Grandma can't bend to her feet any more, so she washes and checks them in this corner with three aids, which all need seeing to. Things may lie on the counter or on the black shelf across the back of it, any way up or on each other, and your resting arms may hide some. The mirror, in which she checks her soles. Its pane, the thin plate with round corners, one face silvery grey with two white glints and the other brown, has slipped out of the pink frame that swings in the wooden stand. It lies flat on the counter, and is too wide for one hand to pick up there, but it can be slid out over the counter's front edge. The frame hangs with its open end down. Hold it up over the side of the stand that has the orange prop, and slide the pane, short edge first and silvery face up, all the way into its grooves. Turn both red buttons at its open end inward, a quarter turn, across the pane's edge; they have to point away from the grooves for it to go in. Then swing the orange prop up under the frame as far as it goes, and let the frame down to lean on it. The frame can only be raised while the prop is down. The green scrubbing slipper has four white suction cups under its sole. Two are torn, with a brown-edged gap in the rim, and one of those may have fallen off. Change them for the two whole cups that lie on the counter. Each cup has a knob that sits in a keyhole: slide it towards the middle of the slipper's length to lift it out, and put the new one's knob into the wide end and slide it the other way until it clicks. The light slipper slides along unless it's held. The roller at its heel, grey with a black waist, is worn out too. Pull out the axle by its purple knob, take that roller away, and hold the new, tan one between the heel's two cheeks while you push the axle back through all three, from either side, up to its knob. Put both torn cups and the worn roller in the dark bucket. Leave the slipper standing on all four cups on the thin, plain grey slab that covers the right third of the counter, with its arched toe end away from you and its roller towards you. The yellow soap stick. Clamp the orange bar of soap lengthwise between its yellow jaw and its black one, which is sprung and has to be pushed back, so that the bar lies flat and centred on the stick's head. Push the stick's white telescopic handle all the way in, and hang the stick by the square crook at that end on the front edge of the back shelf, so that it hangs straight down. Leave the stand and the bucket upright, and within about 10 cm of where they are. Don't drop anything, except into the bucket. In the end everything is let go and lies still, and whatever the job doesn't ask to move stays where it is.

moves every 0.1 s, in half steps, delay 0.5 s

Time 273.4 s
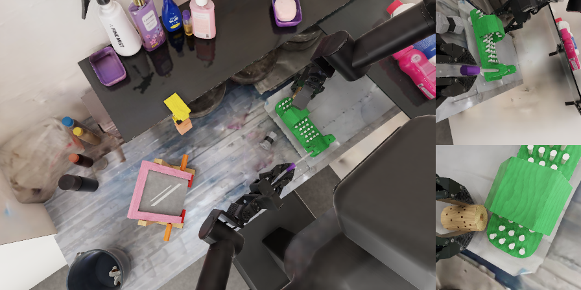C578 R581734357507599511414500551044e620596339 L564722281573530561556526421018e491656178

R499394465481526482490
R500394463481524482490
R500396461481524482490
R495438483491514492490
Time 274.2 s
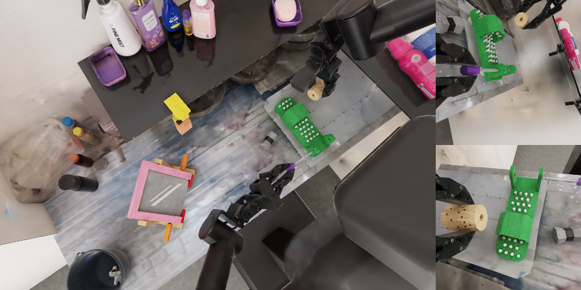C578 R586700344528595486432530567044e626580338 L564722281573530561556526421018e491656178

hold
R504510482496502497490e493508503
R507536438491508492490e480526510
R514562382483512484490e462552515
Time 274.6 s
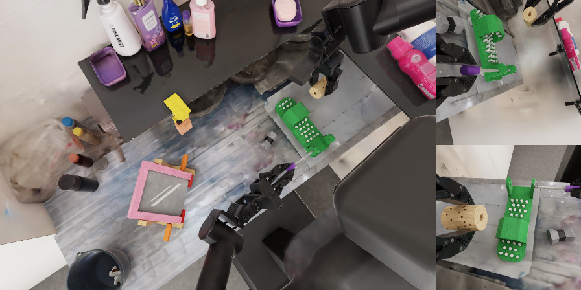C578 R585695343529594483435532569044e626578338 L564722281573530561556526421018e491656178

R530574335476512479490e452574515
R542566319473510474490e453584509
R547546332475508474490e463580502
R532526384483504484490e476558497
R515510448491500494490e490526498
R500502488
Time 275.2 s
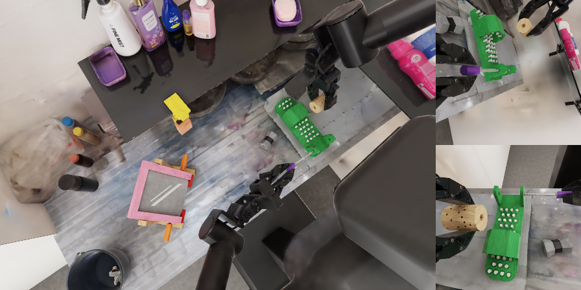C578 R587703328534590474443542571044e622584339 L564722281573530561556526421018e491656178

hold
hold
hold
R498502500
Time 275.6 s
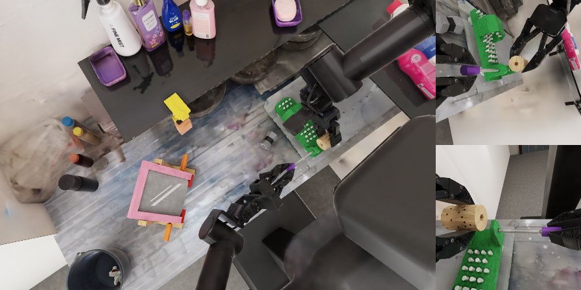C578 R595711301545580460454559567044e616596340 L564722281573530561556526421018e491656178

R500504500
R500506500
R502506500
R502506500
R502506500
R502506498
R502506498
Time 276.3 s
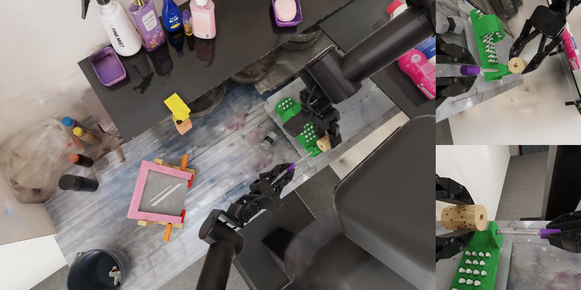C578 R595711301545580460453559566044e615597340 L564722281573530561556526421018e491656178

R502506498
R500508498
R500508498
R500506498
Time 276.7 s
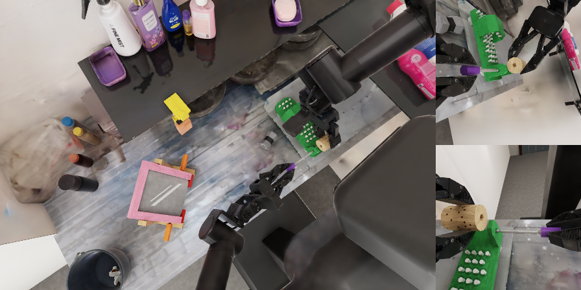C578 R595712301544580460453559566044e615597340 L564722281573530561556526421018e491656178

R500506500
R500506500
R500504500
R500504498
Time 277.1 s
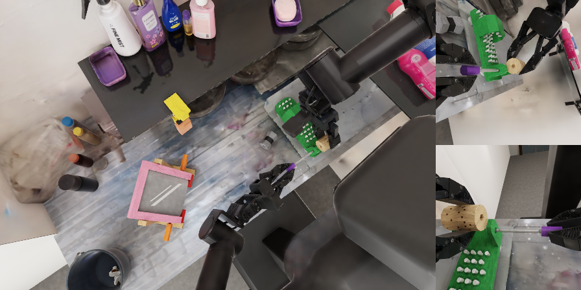C578 R595713301545580460453559566044e615598340 L564722281573530561556526421018e491656178

R500506500
R500506500
R500506500
R500506498
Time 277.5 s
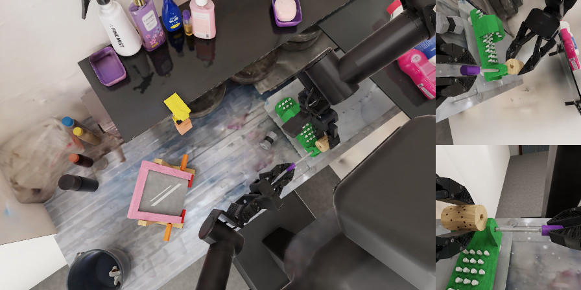C578 R595714301545580460454559566044e614599340 L564722281573530561556526421018e491656178

R500508498
R500506500
R500506500
R500506500
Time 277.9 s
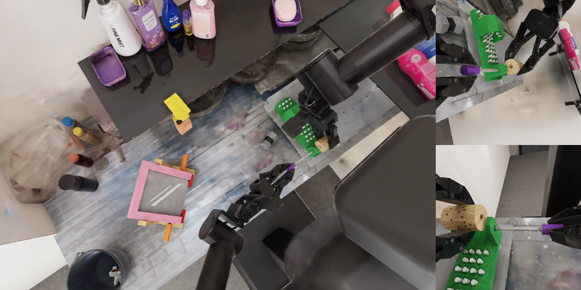C578 R595715301545580460454559566044e614599340 L564722281573530561556526421018e491656178

R500506498
R498506500
R498506500
R500506500
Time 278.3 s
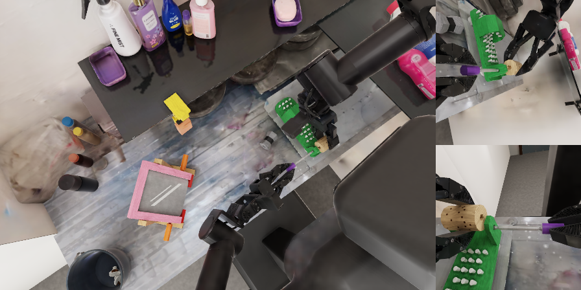C578 R595716301545580460454559566044e614600340 L564722281573530561556526421018e491656178

R500506500
R500506500
R500506498
R500506498
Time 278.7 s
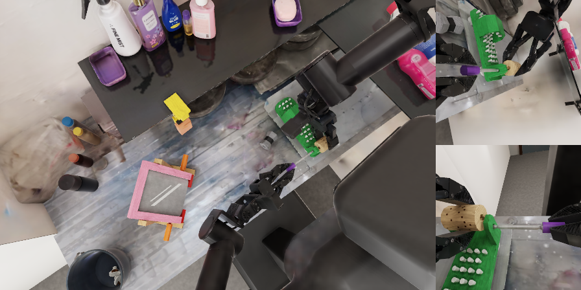C578 R595717301545580460454559566044e614600340 L564722281573530561556526421018e491656178

R500506500
R498506500
R498506500
R500506498
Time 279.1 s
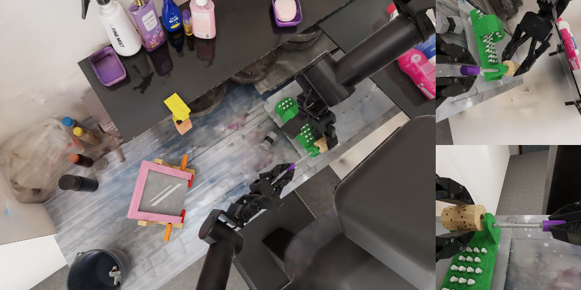C578 R595718301545580460454559566044e613601340 L564722281573530561556526421018e491656178

R500506500
R500506500
R500506500
R500506498
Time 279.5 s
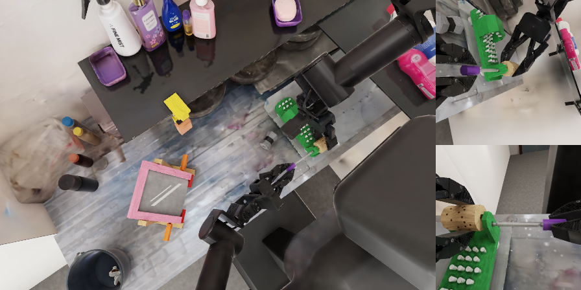C578 R595719301545580460454559566044e613602340 L564722281573530561556526421018e491656178

R500506498
R498506500
R498506500
R498506500
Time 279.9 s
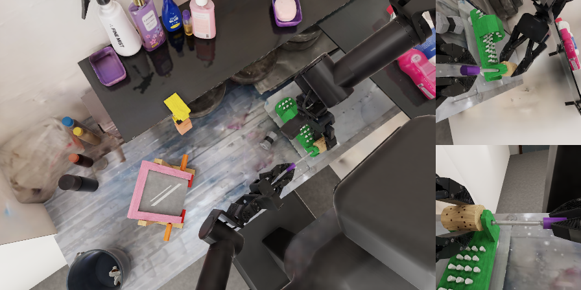C578 R595720301545580460454559566044e613602339 L564722281573530561556526421018e491656178

R500504500
R500506500
R500506500
R500506498
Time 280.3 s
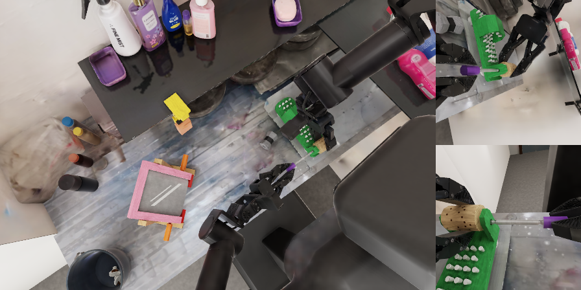C578 R595721301545580460454559566044e612603339 L564722281573530561556526421018e491656178

R500506500
R498506500
R498506500
R500506498
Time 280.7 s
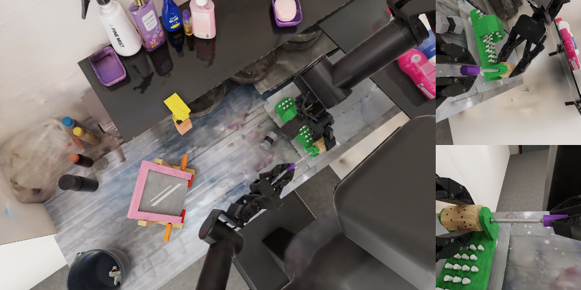C578 R595722301545580460454559566044e612603339 L564722281573530561556526421018e491656178

R500506498
R500506500
R500506500
hold
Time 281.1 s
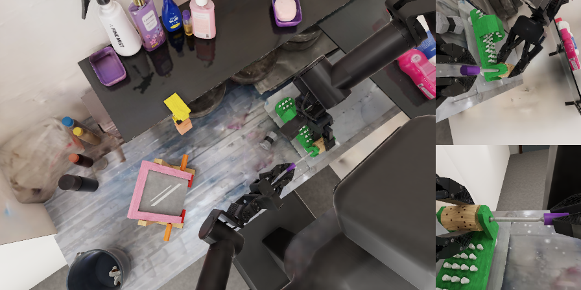C578 R595723301545580460454559566044e612604339 L564722281573530561556526421018e491656178

hold
hold
hold
L505500503
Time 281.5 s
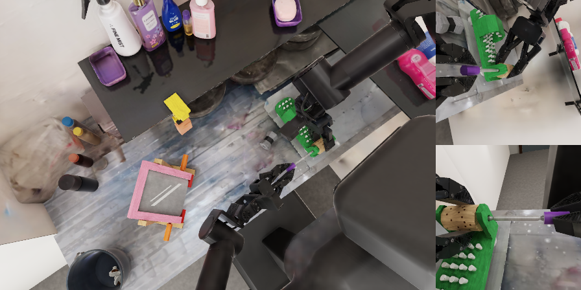C578 R595724301545580460454559566044e611605339 L564722281573530561556526421018e491656178

L511498508
L516496512
L516494512
L518496512
L520498512
L520498512
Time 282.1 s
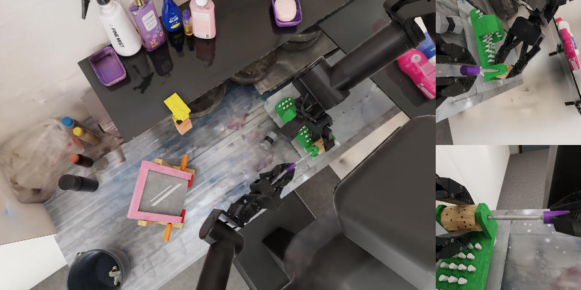C578 R595724301545580460453559566044e611605339 L564722281573530561556526421018e492656179

L520498512
L521498515
L521498515
L520498512
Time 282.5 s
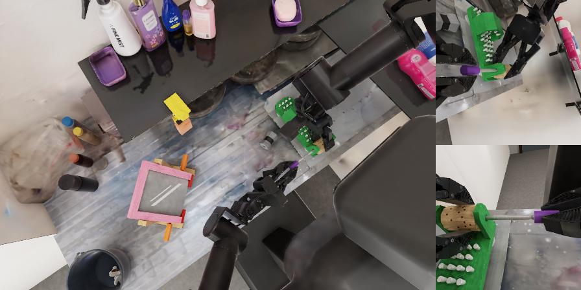C578 R595724301545580460454559566044e611605339 L567722283573530561556526421018e493656180

L520498512
L521496515
L521496515
L522498513
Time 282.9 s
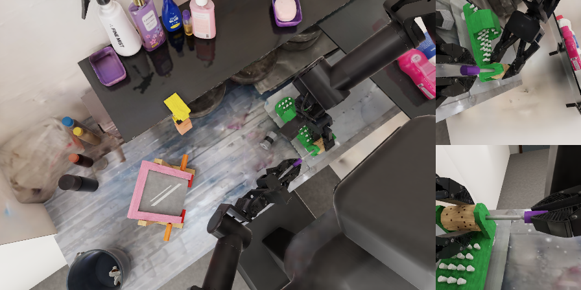C578 R595724301545580460454559566044e611605339 L570722286573530561556526421018e495658182

L522498513
L522498513
L522498513
L522498513
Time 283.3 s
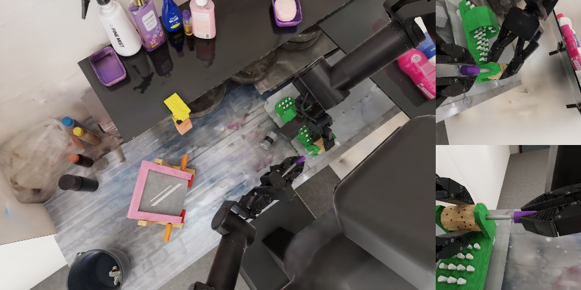C578 R595724301545580460454559566044e611605339 L573722288573530561556526421018e498659184

L520498512
L514498509
L514498509
L514498509
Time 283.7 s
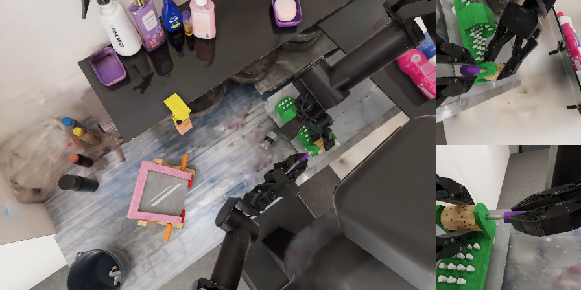C578 R595724301545580460454559566044e611605339 L576722290573530561556526421018e499659185

L515498507
L513498507
L515496507
L514496509
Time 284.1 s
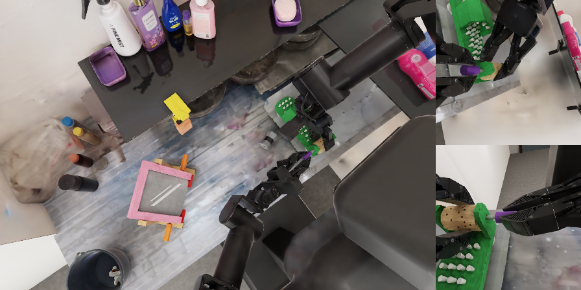C578 R595724301545580460454559566044e611605339 L579722292573530561556526421018e501660187

R496500497 L514496509e495502513
R497500495 L515494507e493502513
R497500495 L511494504
R496500497 L509494504
